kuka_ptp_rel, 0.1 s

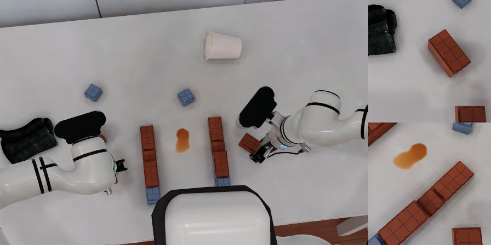R joints 45 77 -151 -95 -117 -53 199, 313 -179 56, 14 15 -98, 73 -69 0, 31. L joints -46 -89 146 102 136 77 -270, 301 175 67, 21 4 -98, 18 -98 0, 31. Camera -11 40 1162, 35 -5 -94, -13 -99 0

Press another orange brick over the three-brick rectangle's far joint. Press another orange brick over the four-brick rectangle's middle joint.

R: PTP_REL {A1 1.20, A2 1.64, A3 0.69, A4 0.20, A5 -1.28, A6 -2.11, A7 5.62}
R: GRIP(17.9)
L: PTP_REL {A1 -1.98, A2 -1.53, A3 -0.27, A4 -2.40, A5 -0.65, A6 0.21, A7 0.82}
L: GRIP(17.9)
